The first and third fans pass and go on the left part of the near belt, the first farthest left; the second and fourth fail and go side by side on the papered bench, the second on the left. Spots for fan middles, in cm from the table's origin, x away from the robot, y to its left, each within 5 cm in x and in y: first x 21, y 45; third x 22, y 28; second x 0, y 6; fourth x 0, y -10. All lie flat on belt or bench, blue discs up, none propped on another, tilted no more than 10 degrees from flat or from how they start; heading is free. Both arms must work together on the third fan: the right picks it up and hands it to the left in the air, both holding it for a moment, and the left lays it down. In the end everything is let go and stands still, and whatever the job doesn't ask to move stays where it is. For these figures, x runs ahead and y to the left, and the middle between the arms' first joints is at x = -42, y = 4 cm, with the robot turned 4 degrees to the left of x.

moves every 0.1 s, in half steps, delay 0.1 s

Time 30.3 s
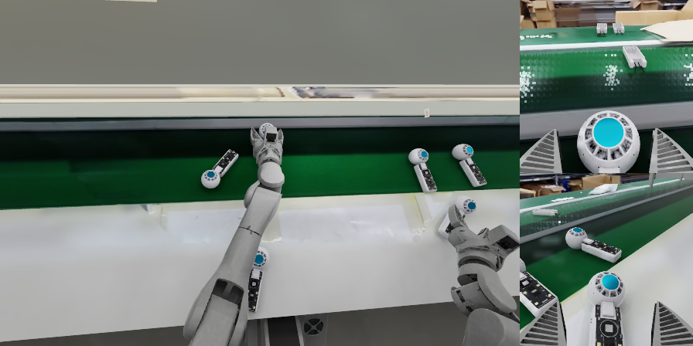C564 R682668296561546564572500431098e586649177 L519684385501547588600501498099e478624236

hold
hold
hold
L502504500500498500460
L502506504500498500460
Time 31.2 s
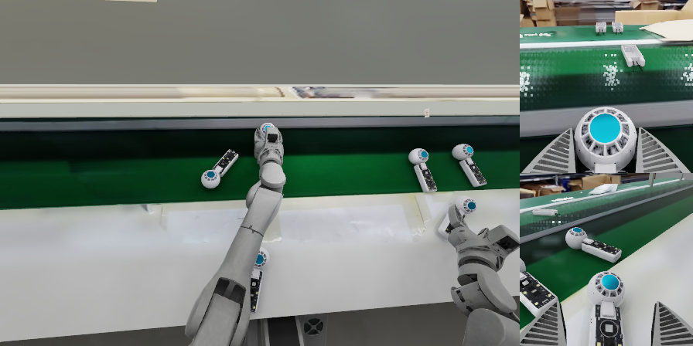C564 R682668296561546564572500431098e586649177 L520685385501547588600500499066e479623237

L498460496
L501424488
L502416472
L503426456
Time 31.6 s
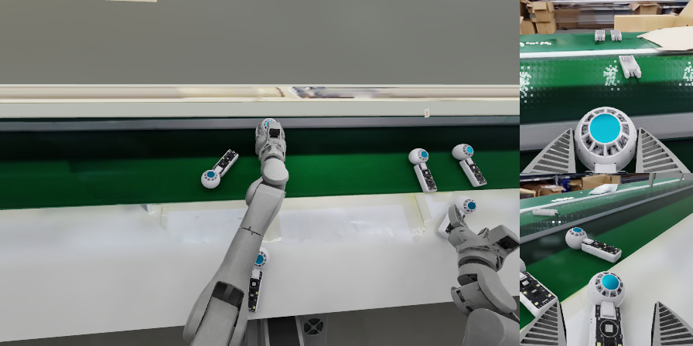C564 R682668296561546564572500431098e586649177 L521675384502547588600500498066e478625235

L500462470
L495492490
L492504498
L492500499
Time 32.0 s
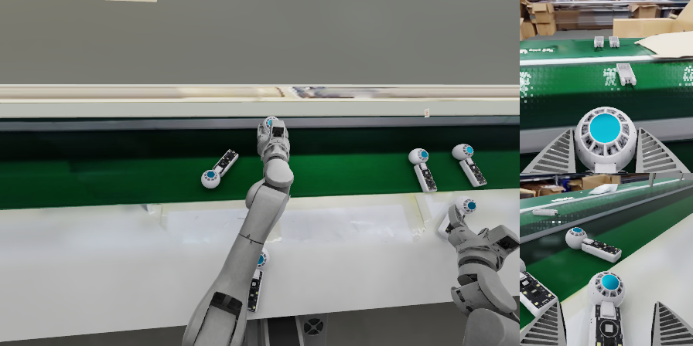C564 R682668296561546564572500431098e586649177 L522668379502547588600500498066e477629231

L494500500
L494500500
L494500500
L494500500
L494500500
L494502500
L496502500
hold
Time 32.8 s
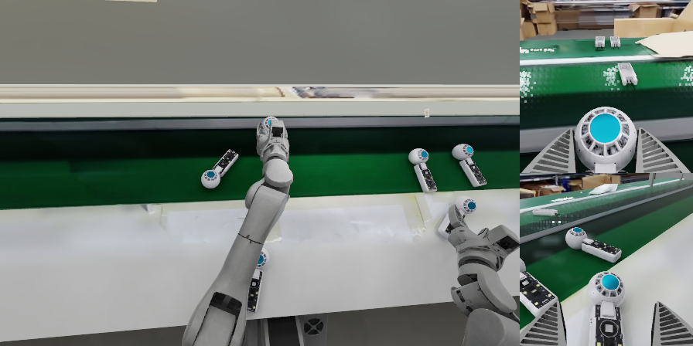C564 R682668296561546564572500431098e586649177 L521668379501547588600500498066e477629230

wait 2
L506500472
L514500443500502500490
L521506427
L511508451498504500490
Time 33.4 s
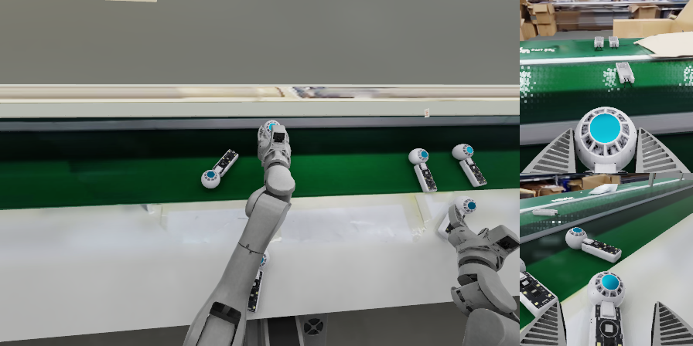C564 R682668296561546564572500431098e586649177 L522667372502547588600500498066e477633226

L513508451
L514502437500504500490
L521506425500506500490
L511508453
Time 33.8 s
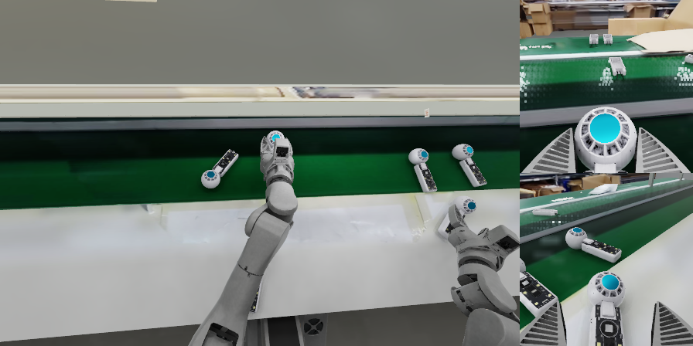C564 R682668296561546564572500431098e586649177 L525667361504547588600500495066e476639217

L511508453498504502490
L516502437500506502490
L519504425500506500490
L509508452
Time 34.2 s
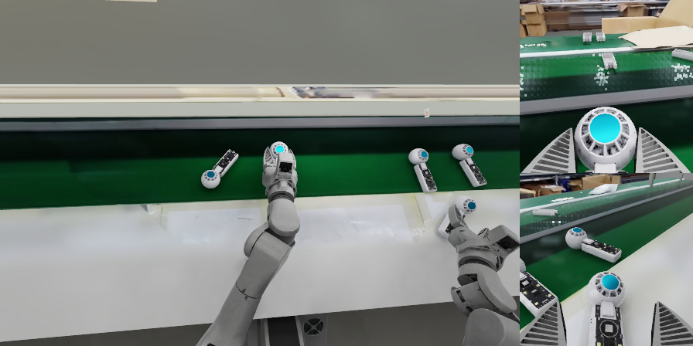C564 R682668296561546564572500431098e586649177 L528667349507547588600500492066e474643209

L511508453498504500490
L516502437500506500490
L519504425500506500490
L511508451
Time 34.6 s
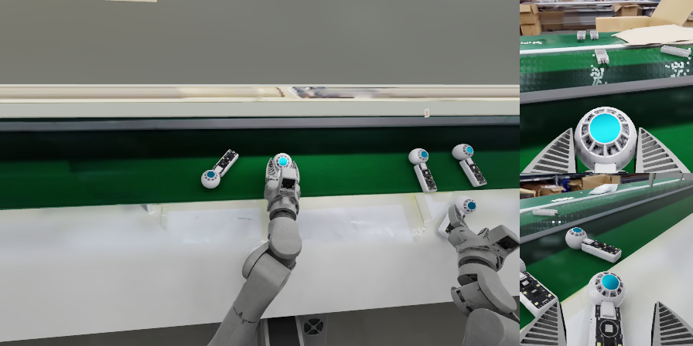C564 R682668296561546564572500431098e586649177 L531667336510547588599500488066e472646199

L509506452498504500490
L514502439500506502490
L519504427500506502490
L507506452
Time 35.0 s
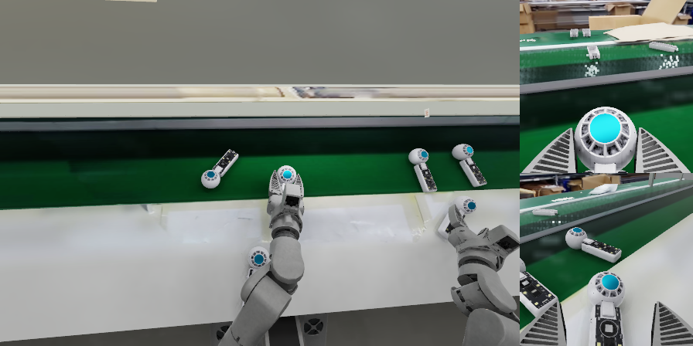C564 R682668296561546564572500431098e586649177 L534667327513547587599500485066e471648192

L507508452500502500490
L512508439500504500490
L511506449
L507514456
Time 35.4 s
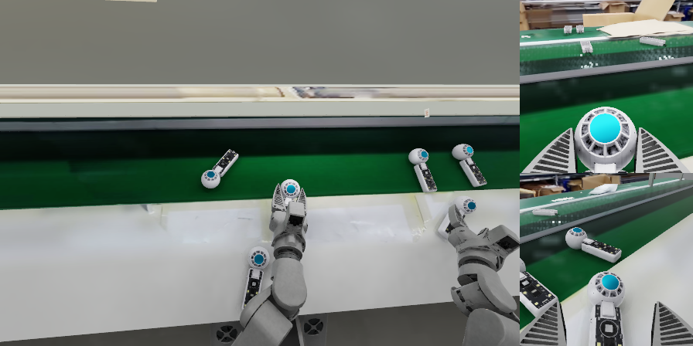C564 R682668296561546564572500431098e586649177 L536669315515548587599500483066e469649183

L509520456
L506518466
L501520482
L501522488
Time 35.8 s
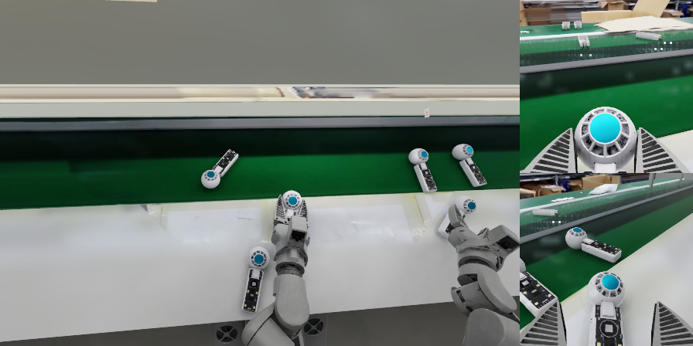C564 R682668296561546564572500431098e586649177 L537672308515547587599500483066e467649176

L503528488
L505524490
L502518492
L502514496
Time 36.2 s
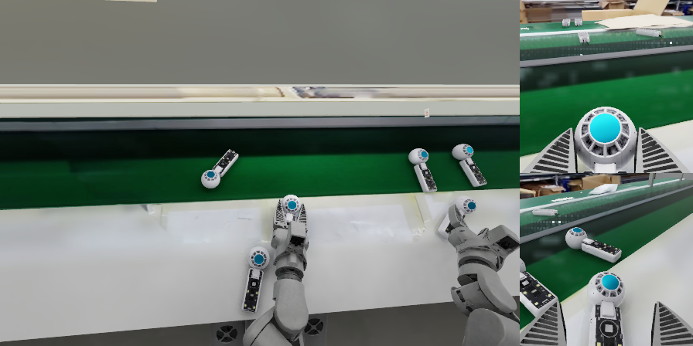C564 R682668296561546564572500431098e586649177 L538677306515547587599500483066e466649174

L502512500
L502512500
L500512500
L500512500
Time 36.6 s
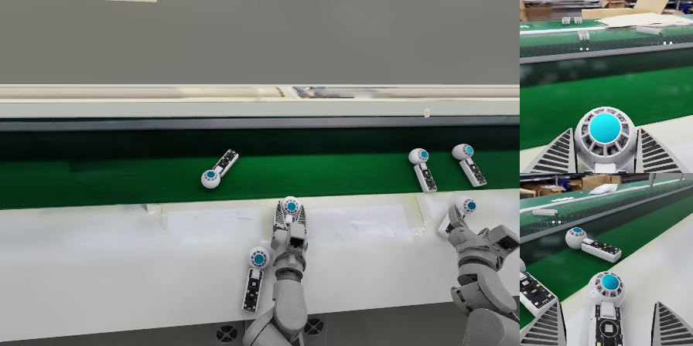C564 R682668296561546564572500431098e586649177 L538679306515548587599500483066e465649174

L500510500
L502504500
hold
hold
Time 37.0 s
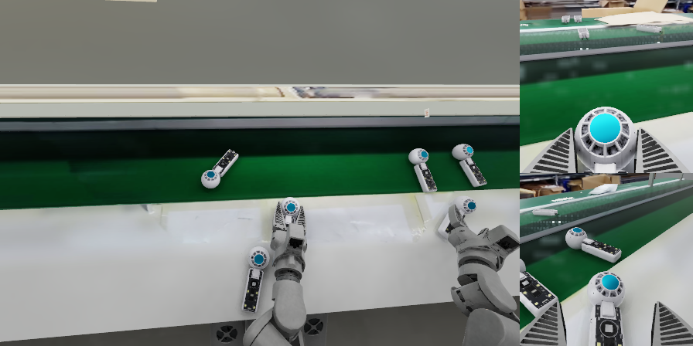C564 R682668296561546564572500431098e586649177 L538681306515548587599500483066e465649173

hold
hold
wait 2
L500498500500502500535
L500496500500502500535
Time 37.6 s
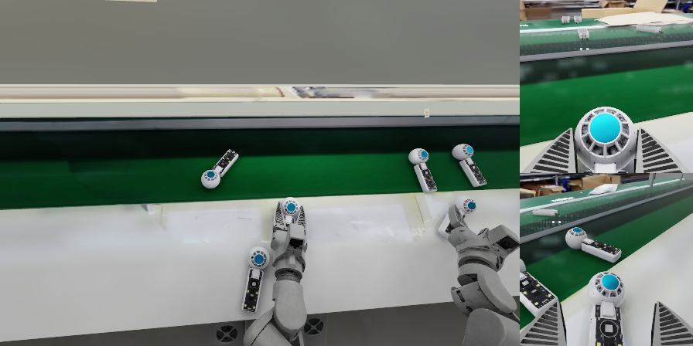C564 R682668296561546564572500431098e586649177 L538681306515547587598500483068e465649173

L496494500500500500530
L498494498500500500506
L497450488
L493408478
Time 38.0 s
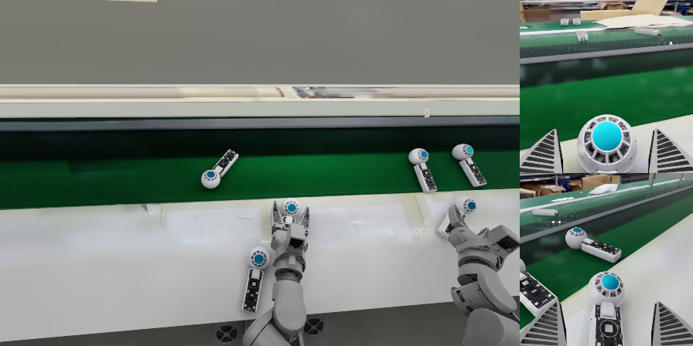C564 R682668296561546564572500431098e586649177 L538678305516547587598500482099e465649173

L486420461
L475452446
L472474440
L470492436
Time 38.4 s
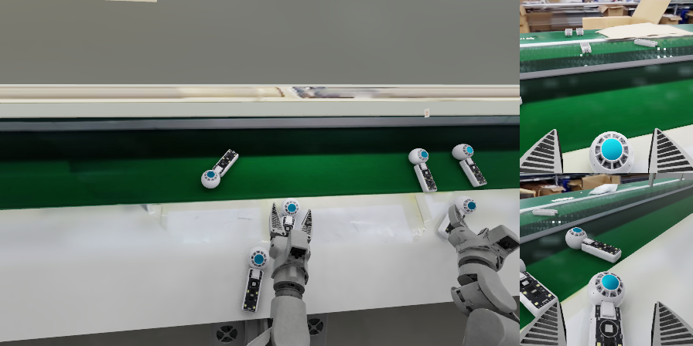C564 R682668296561546564572500431098e586649177 L535663298516546587598499483099e464648168

L466508432
L462512432
L475510454
L477510452
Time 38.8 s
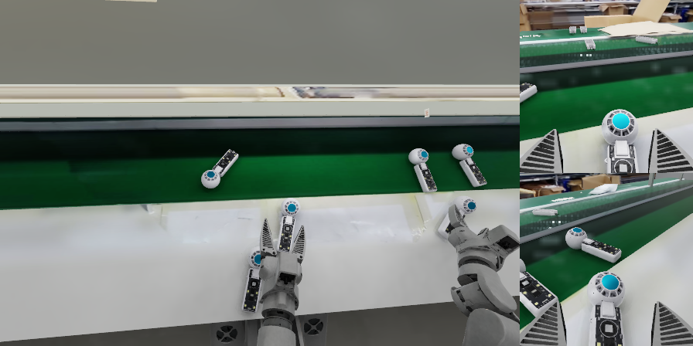C564 R682668296561546564572500431098e586649177 L528663285516547587598499482099e456644156

L468506442
L464510432
L479510453
L479510451e469458450
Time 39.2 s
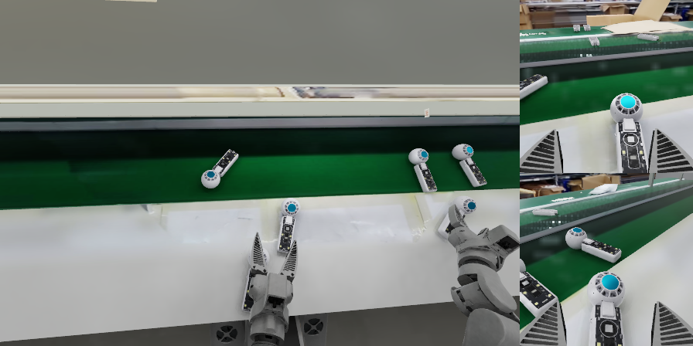C564 R682668296561546564572500431098e586649177 L523665275516547587598500483099e447636145

L470506442e458440439
L468510428
L481510449
L483510449
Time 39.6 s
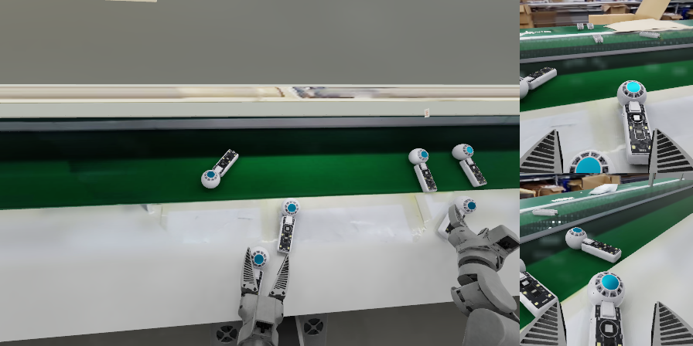C564 R682668296561546564572500431098e586649177 L517666265515547587599500483099e439625135

L473506448
L477508446
L483508453
L488508465
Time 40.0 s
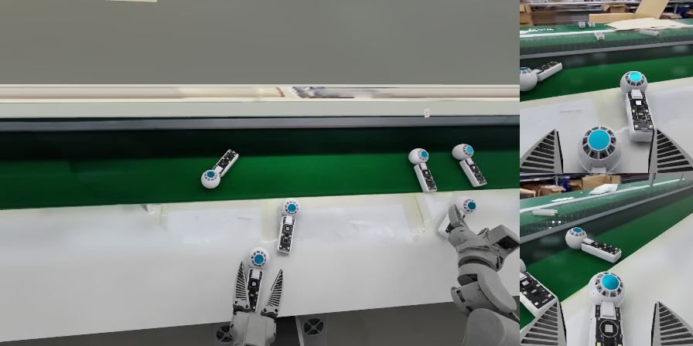C564 R682668296561546564572500431098e586649177 L512666256516546587598499483099e432614130

L490508471
L487506477
L489506479e495472486
L491506483e497478486
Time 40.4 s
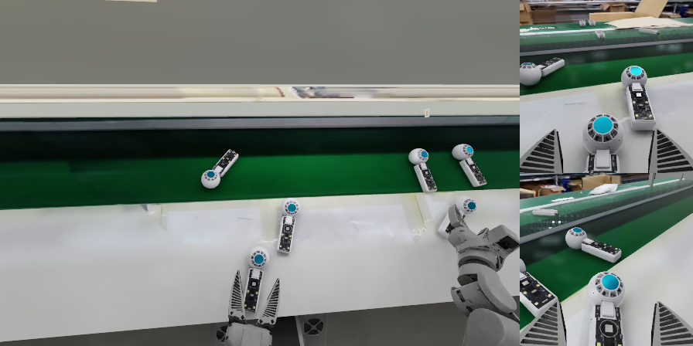C564 R682668296561546564572500431098e586649177 L510667251516547587598500482099e428607128

L493506486
L493504488
L495504488
L495504488
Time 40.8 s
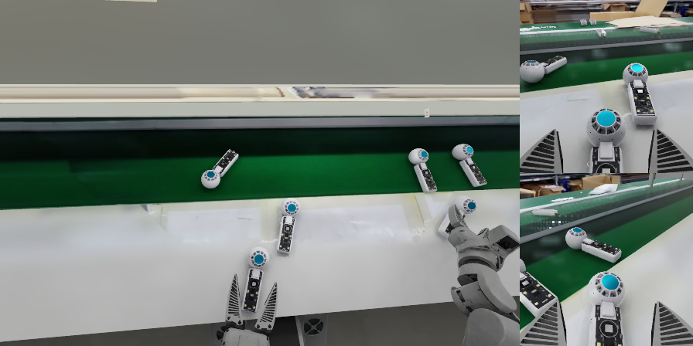C564 R682668296561546564572500431098e586649177 L509667249516547587598499483099e428604126

L495504490
L496504494
L496502498
hold
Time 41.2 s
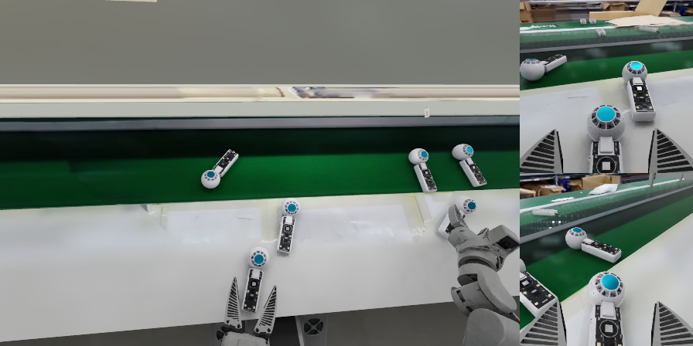C564 R682668296561546564572500431098e586649178 L508668247516547587598499482099e427602126

hold
hold
R515512517 L504518524
R530524534 L509534549
R540524541502498500500 L510542563
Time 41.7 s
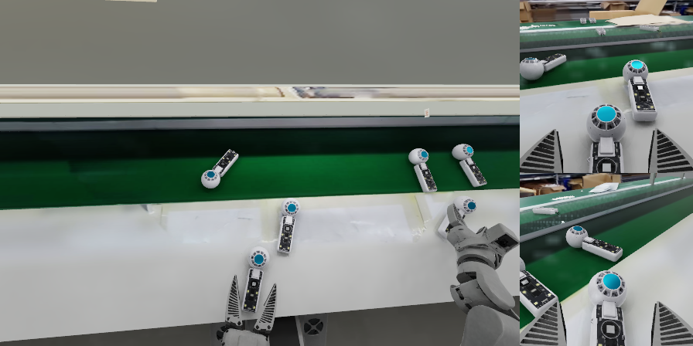C564 R684671299561547564573500431098e588649179 L509671251516547587598499482099e429606127

R527510524 L505522540
R527514524 L506518536
R530522530500498500500 L510528537
R532522530 L508526539
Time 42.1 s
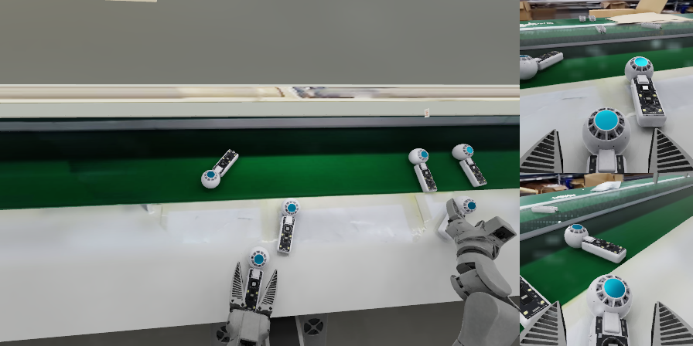C564 R689674305560547565574501432098e592650183 L510676258516547587598500482099e432615130

R525512522 L506518528
R519510517 L505514518
R517510515 L505512512
R515510513 L505512510
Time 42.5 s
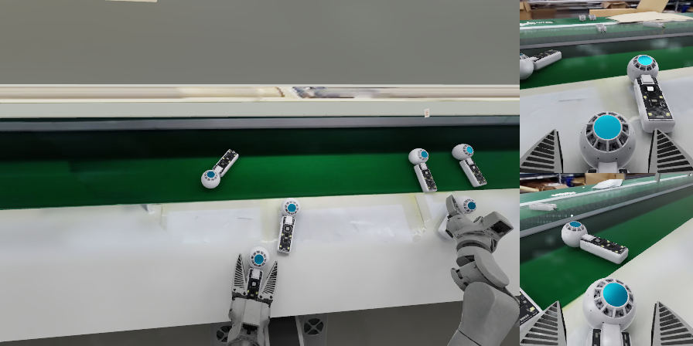C564 R693678309559547566574501433098e595649187 L511679263515547587598500483099e435620133

R511508513 L503510508
R509506511 L504508506
R507504508 L504508502
R505504508 L504506500
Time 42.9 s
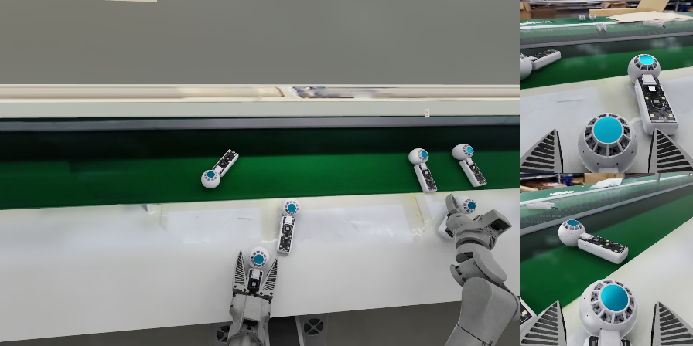C564 R695680311559547565574501433098e596649189 L511680265515546587598500483099e435622134

R507506508 L504506500
R507506510 L504506502
R503502508 L504506500
R500498504 L504506498
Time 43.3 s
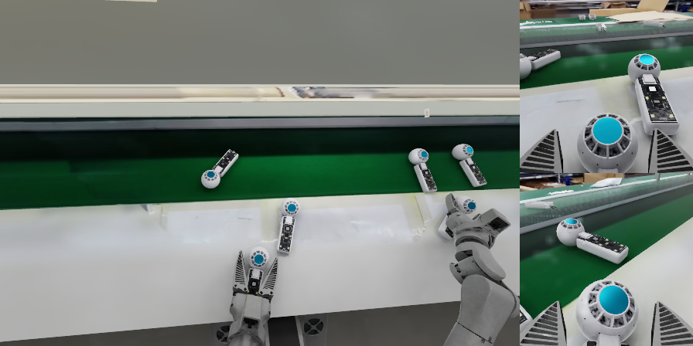C564 R697681312560547565574501432098e597649190 L511680266515546587598500483099e436622135

L502506498
L502504498
L502504500
hold
hold
L502504498
L502504498
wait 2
R502502502500498500460 L502504502498502500460
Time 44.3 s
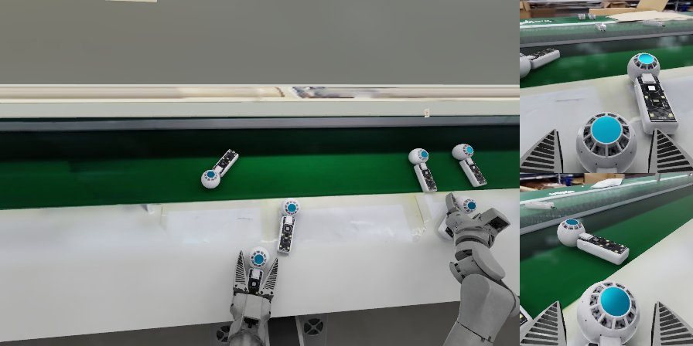C564 R697681312560546566574500433098e597649190 L512680265516547587598500482099e436622135

R504504504500498500460 L504506504498502500460
R504506500500500500460 L500500504500500502460
R502506498498500500460 L500498502500500500460
R502506496498500500460 L500498502500500500460
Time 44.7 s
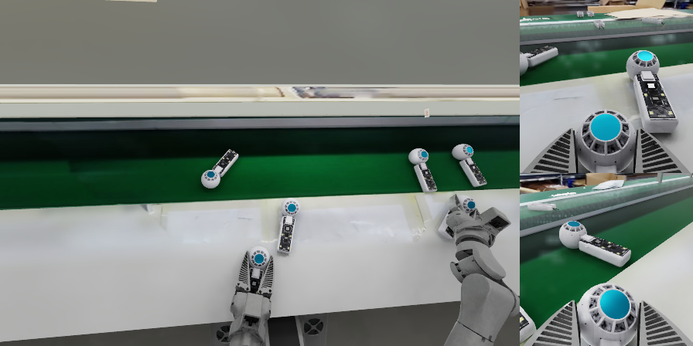C564 R697681313559546566575501433066e598649190 L512681266516548586598500482065e436623135

R502506496498500500460 L500498502500500500460
R494476496 L496456508
R488448495 L489412513
R476432497 L478396527
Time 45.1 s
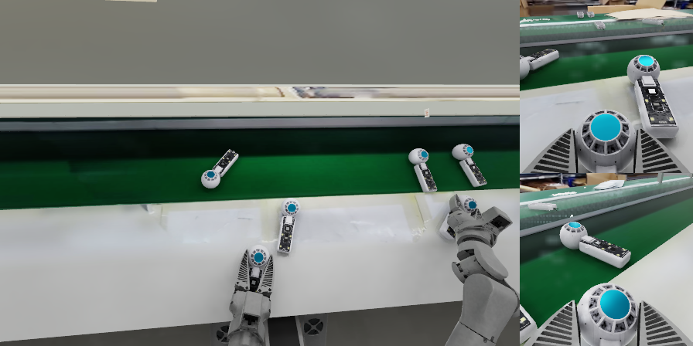C564 R696676313559546566575499434066e598649191 L511673267516548586598500482065e435623136

R468436496 L468404536
R478464497 L480440525
R490492499 L499474508
R498504498 L502494500
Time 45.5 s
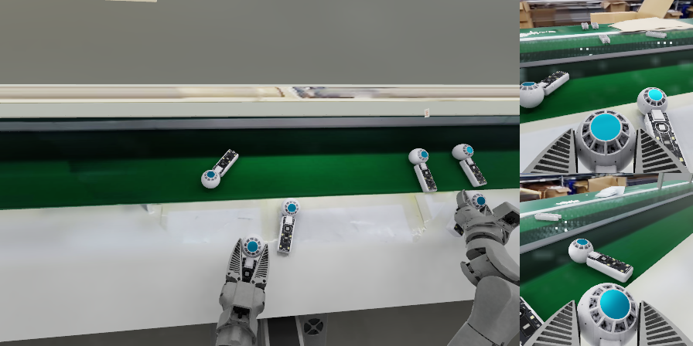C564 R692667312559546566575499433066e597649192 L506662272516548586598500482065e435623136

L502494502
L502494502
L502494502
L502494500
L500494500
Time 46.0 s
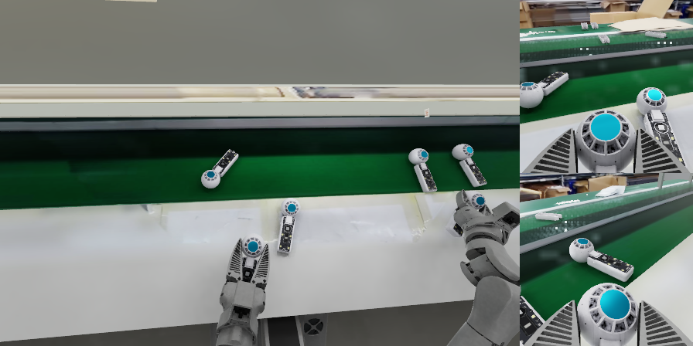C564 R692668312559546566575500434066e597649192 L507662272516548586598500482065e435623136

L500494500
L500496500
L502496500
L502496500
L502496500
L500496500
L500496502
L500496502
R470500498500498500490 L481496523
R442500494500494500490 L461494546502498500490
R426506491500492500490 L452498555
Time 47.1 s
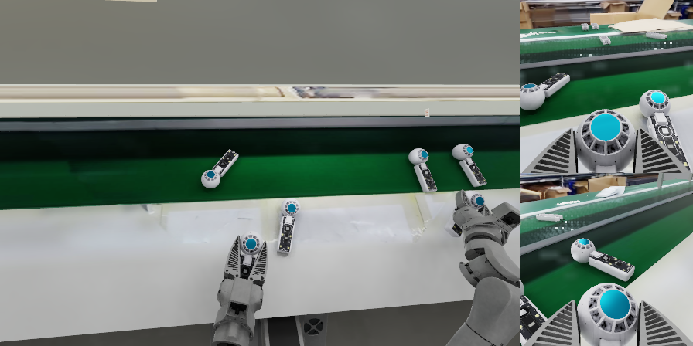C564 R688667312559546567575500434066e595649191 L504661275516548586598500482065e435624137

R451508489 L467498540
R452506491498494500490 L467498540500496500490
R440502490498490500490 L459498550
R431506488498488500490 L450496557
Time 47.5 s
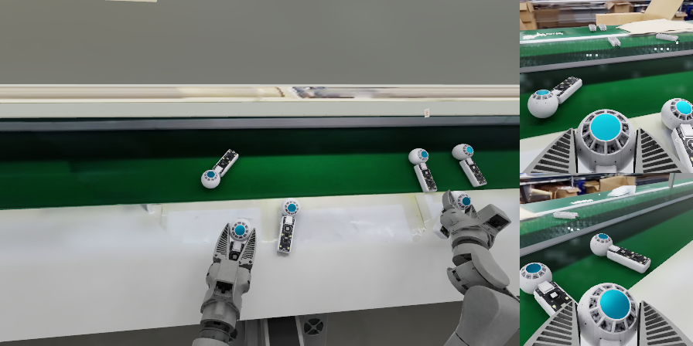C564 R676667311555546570578501438066e590650186 L496661284515548587599500484065e436627141

R450508491498492500490 L465496540
R448508491498490500490 L467498540502496500490
R434506492500488500490 L459498550
R427508489500486500490 L450496557500496500490
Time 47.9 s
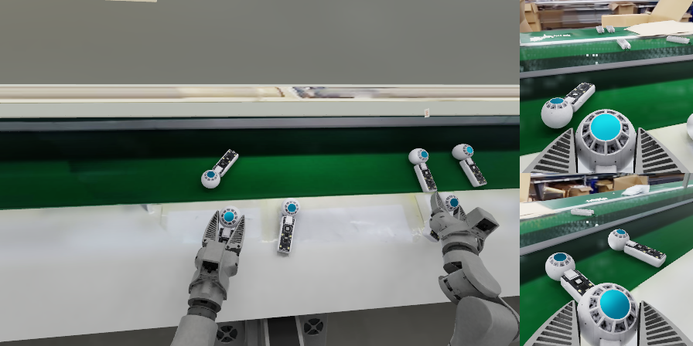C564 R663667310549546574583501444066e587649178 L487661294513547587599500485065e436630147

R452504491500492498490 L465496540
R454502491498492498490 L465496542502496500490
R440502490498488498490 L457498549
R433504488498486500490 L450496557500496500490
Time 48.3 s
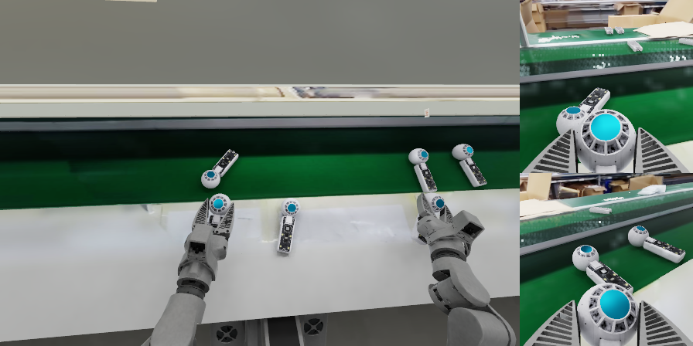C564 R653667309544546577587501450066e586649172 L480661302511547587599500487065e435632153

R455506489498490500490 L465496540
R452504491500488498490 L465494542
R437504490500486498490 L459496550500496500490
R433502488500486498490 L448496557
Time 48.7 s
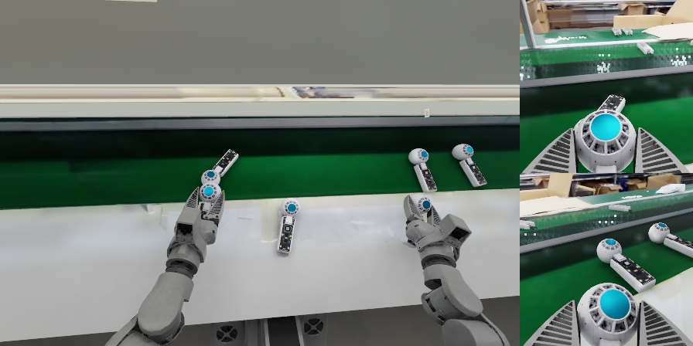C564 R641667308537546580591501458066e585647165 L472661311510548587599499489065e434633160

R456502491500490498490 L465494540
R456502491498488498490 L463494542502496502490
R438500492500486498490 L457496549
R429502490500484498490 L450494557502496500490
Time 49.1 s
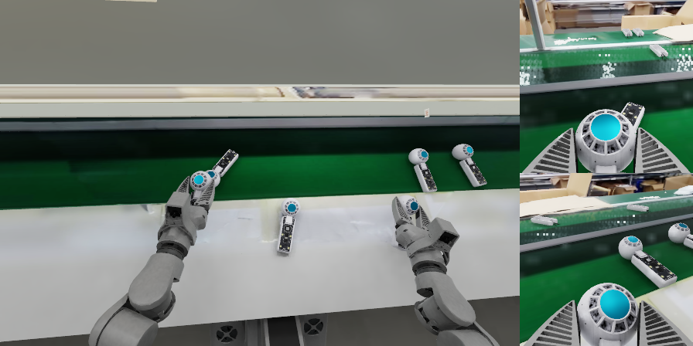C564 R630667307530546583594501466066e586646159 L465661320507548587600500492065e432633168

R454502491500490498490 L461490544
R454500491498490498490 L461488544502496500490
R440500490500486500490 L453490553
R433504488500486498490 L448492559502496500490
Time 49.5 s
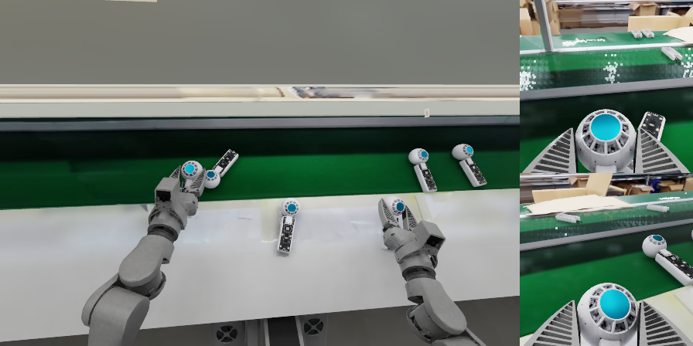C564 R618667305522546586597501474066e587644154 L456661329506548588600500494065e430633175

R454502491500490498490 L465490542e498496534
R456500491500490498490 L463494542502496502490
R438500492500488498490 L457504551
R429502490500486500490 L446504559502496500490
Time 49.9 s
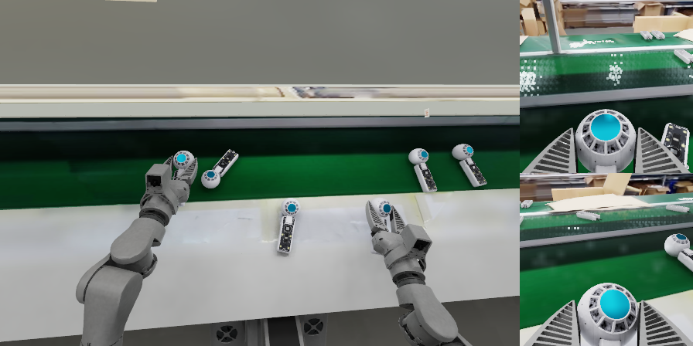C564 R604668304514546588599501484066e589642149 L448663339504548587600499496065e429631183

R456500493500492498490 L459496542
R454500493500492498490 L468508536
R438498492500490498490 L465524540502498502490
R431498490500488498490 L457530543
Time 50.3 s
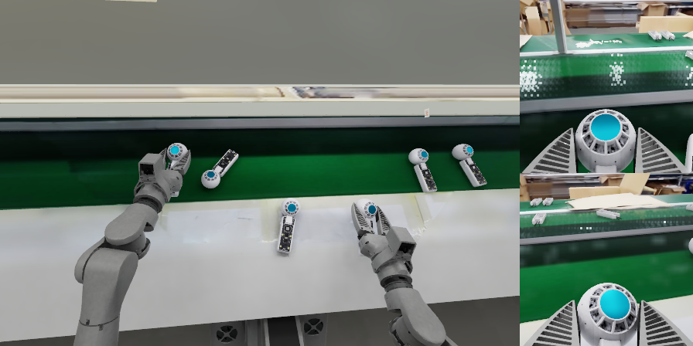C564 R592668303508546588600501490066e589641147 L441667347503548588600500497065e427629189

R458500493500492500490 L472514528
R458504493500494500490 L474516524502496500490
R437508490500492498490 L474532528
R452508493500492498490 L479526523
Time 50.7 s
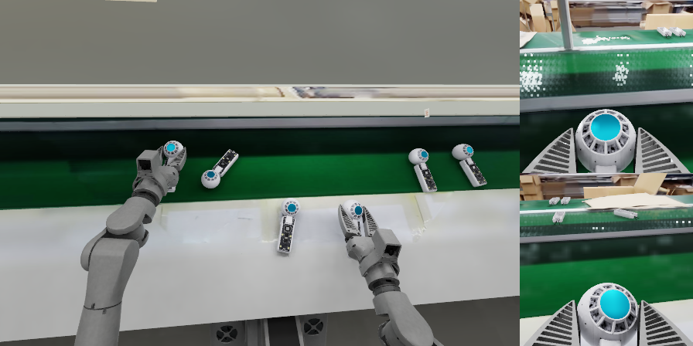C564 R583668301504546588600501496066e590640146 L436672351501548588600500499065e427628193

R462514496 L481528521
R456520495500496500490 L483536521
R468516496 L485528515
R484518501 L491514509
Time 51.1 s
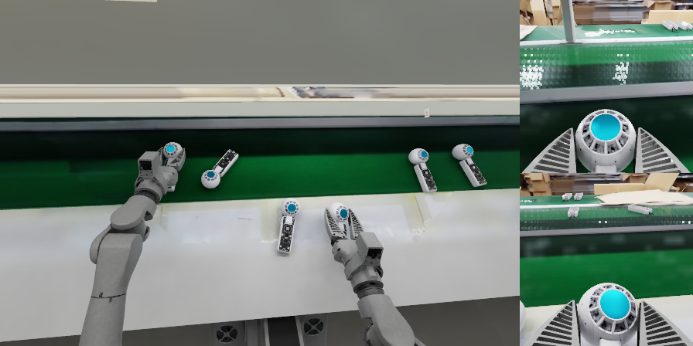C564 R573672300500547588600501499066e590640144 L433680355501548588600499499065e428628196

R486524501 L498510506
R488524499 L498508504
R490520499 L498506504
R492516498 L498504504
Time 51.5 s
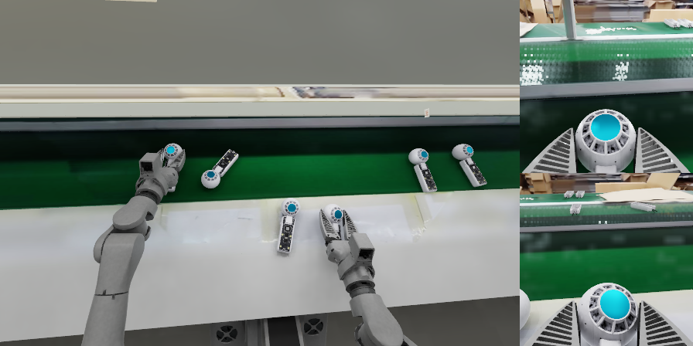C564 R571676300500547588600501499066e590640144 L432683356501548588600499499065e429628196

R494514498
R496514498 L498498504
R498514496 L500498504
R498514496
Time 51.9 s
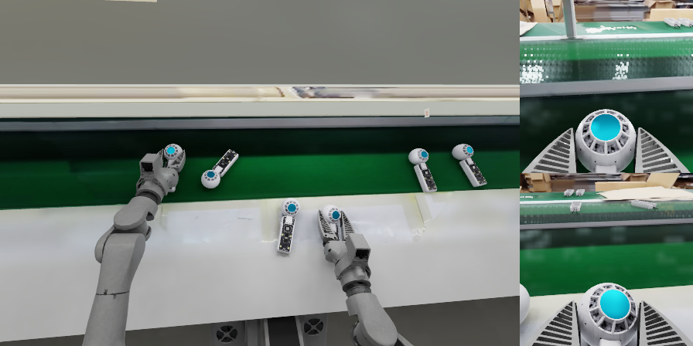C564 R571678300500547588600501499066e590639144 L432684356501548588600499499065e429628197

R496514496 L500498502
R496512496 L498498502
R496506496
R496504496
